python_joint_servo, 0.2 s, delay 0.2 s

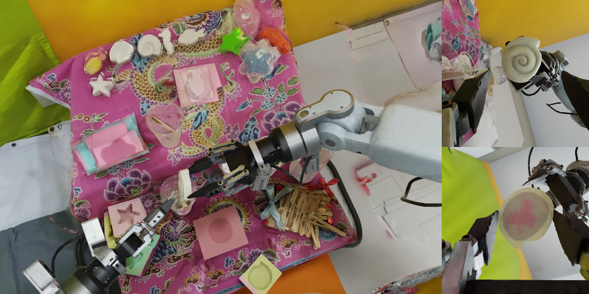R joints -13 37 -43 95 -112 4 46, 404 36 296, 0 98 -18, -94 6 34, 52. L joints 78 -34 -15 -112 -103 23 27, 381 84 301, 48 -88 -5, -28 -21 94, 67. Camera 136 75 1062, 38 -14 -91, -35 -94 0
right.servo_j([-0.218, 0.654, -0.755, 1.663, -1.963, 0.073, 0.796])
right.gripper.move(0.052)
left.servo_j([1.355, -0.589, -0.264, -1.955, -1.802, 0.410, 0.476])
left.gripper.move(0.067)

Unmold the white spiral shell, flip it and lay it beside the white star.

right.servo_j([-0.218, 0.654, -0.755, 1.665, -1.961, 0.074, 0.797])
right.gripper.move(0.041)
left.servo_j([1.333, -0.595, -0.248, -1.961, -1.822, 0.411, 0.439])
left.gripper.move(0.068)
